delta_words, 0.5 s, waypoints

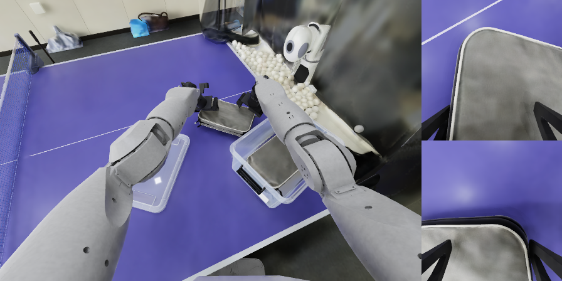R 193 729 660, -9 97 24, 81 21 -55, 90. L -7 729 673, 41 85 32, 91 -34 -25, 90. Base. Head 0 56. Camera 812, 0 84 55, 100 0 0

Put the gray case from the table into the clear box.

R left 10 up 84 away 23 tipaway 3 ccw 7 tipright 2 close 1 L left 9 up 75 away 4 tipnear 4 ccw 4 tipleft 1 close 1 B500500500
